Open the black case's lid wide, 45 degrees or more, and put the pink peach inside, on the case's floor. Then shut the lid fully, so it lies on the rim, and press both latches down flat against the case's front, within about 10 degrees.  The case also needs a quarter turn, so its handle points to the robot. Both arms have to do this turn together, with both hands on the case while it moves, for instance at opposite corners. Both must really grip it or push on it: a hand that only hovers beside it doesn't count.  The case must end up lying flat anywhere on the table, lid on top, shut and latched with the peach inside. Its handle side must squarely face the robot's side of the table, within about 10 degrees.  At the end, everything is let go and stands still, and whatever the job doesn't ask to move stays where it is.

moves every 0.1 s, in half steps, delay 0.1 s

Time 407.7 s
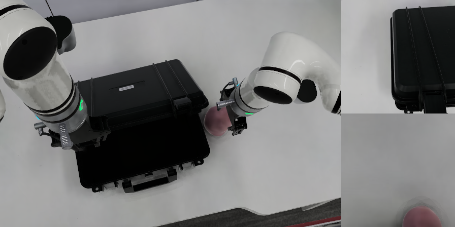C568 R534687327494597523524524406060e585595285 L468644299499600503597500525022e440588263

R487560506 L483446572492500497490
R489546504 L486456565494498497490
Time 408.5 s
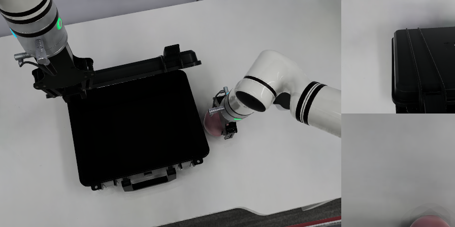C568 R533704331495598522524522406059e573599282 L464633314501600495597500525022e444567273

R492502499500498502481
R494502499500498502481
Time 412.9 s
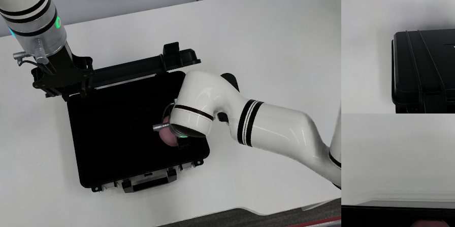C568 R506696322493596526524527407059e556596279 L464633314502600496597500525022e444567273

R495512505502500502514
R497504504
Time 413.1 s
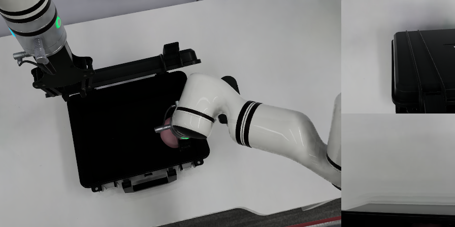C568 R507698322493596526524527407059e555596279 L464633314502600496597500525022e444567273

R494500497
hold
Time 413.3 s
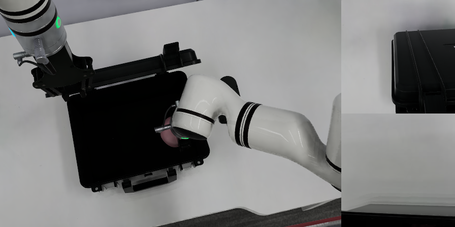C568 R506698322493596527524528407062e555596279 L464633314502600496597500525022e444567273

hold
hold
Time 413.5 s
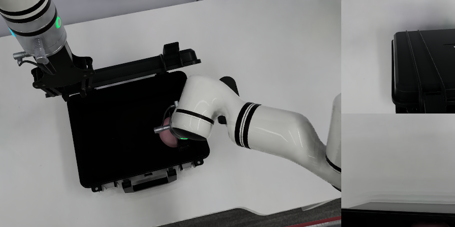C568 R506698322493596527524528407062e555596279 L464633314502600496597500525022e444567273

R510500502
R520498504
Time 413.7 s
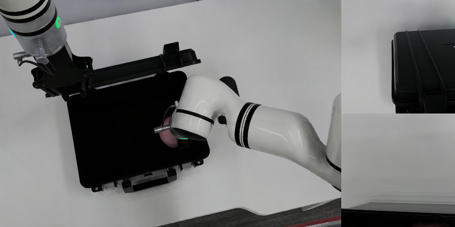C568 R506698322492596527525528407062e556596279 L464633314502600496597500525022e444567273

R531498510
R536496513
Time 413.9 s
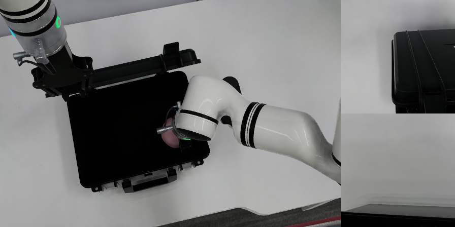C568 R509698322492596527525528407062e559597280 L464633314502600496597500525022e444567273

R532496512
R534498512e527490519
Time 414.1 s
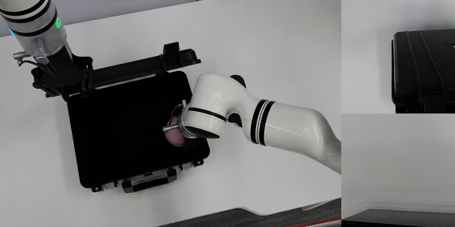C568 R510698323491596527525528407062e561597281 L464632314502600496597499525022e444567273

R527500509e516488515
R514496511
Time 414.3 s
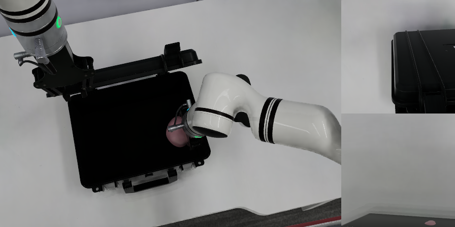C568 R513698323492596527525528407062e563596282 L464632314502600496597499525022e444567273

R503498507 L496502501
R503498505
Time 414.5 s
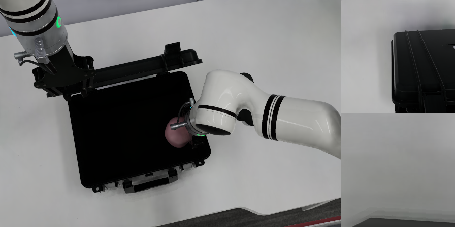C568 R514698324492596527524528407062e564596283 L465632314502600496597499525022e444567273

R504498503
R504500503
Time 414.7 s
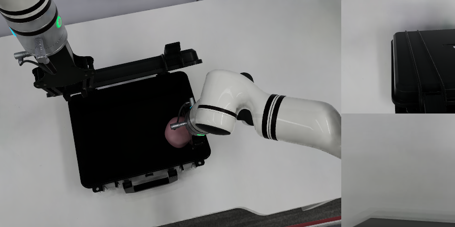C568 R513697324492596527524528407062e564596283 L465632314502600496597499525022e444567273

R504500503
hold
